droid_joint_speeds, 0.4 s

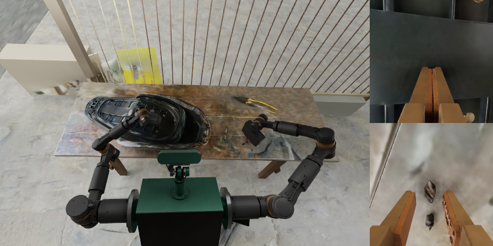R joints 40 44 139 97 94 -56 -70, 452 -458 19, 1 0 -100, -88 -47 -1, 21. L joints -19 90 -32 -78 -55 105 -47, 561 168 111, 33 -11 -94, -30 -95 0, 0. Camera -139 6 1196, 53 -4 -85, -3 -100 2

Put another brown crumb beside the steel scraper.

[0.08, -0.01, 0.04, 0.01, 0.07, -0.10, -0.02, 0.70, 0.00, 0.00, 0.00, 0.00, 0.00, 0.00, 0.00, 1.00]
